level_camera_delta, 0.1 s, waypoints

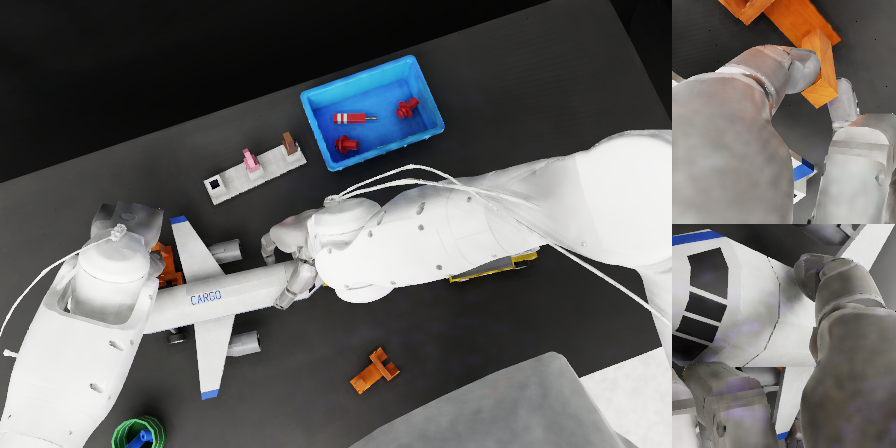R -77 907 101, -23 81 -54, 20 -50 -84, 54, tips -49 -67 199, -46 -134 198, -19 -80 96, 0 -82 92, 20 -87 81. L -272 951 160, -10 98 -15, -27 12 95, 10, tips -38 91 191, -38 109 193, -17 78 100, 1 80 93, 21 83 84. Camera 998, 0 98 20, 100 0 0

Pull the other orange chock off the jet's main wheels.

R500500499500501500494t500500500l500500500 L498500507500500500494t499499501i500501500m500500500
